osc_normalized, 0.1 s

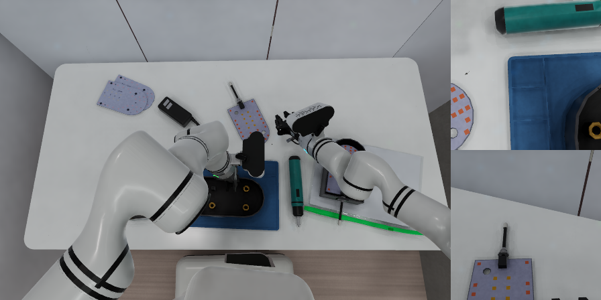R 488 -133 72, 67 32 -67, 43 -90 0, 20. L 315 0 43, 1 -19 -98, -100 2 -1, 3. Camera 157 -2 852, 28 4 -96, 2 -100 -3

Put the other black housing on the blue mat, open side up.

[0.000, 0.000, 0.000, 0.000, 0.000, 0.000, 0.35, -0.001, 0.005, -0.012, 0.000, 0.000, 0.000, 1.00]
